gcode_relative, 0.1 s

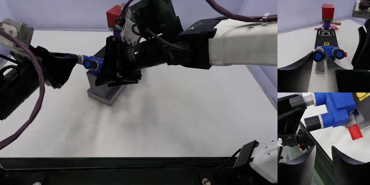R 215 45 178, 29 79 -54, 48 -61 -64, 38. L 258 141 218, 88 -47 11, -47 -88 2, 25. Camera -85 -25 483, 64 -4 -76, -3 -100 3

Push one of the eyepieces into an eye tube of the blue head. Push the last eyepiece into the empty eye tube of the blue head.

T1 G91 G1 X0.0 Y0.0 Z0.0 A0.0 B0.0 C0.0 S37.6
T2 G91 G1 X1.0 Y-0.1 Z-0.8 A0.2 B0.8 C-0.1 S0.0
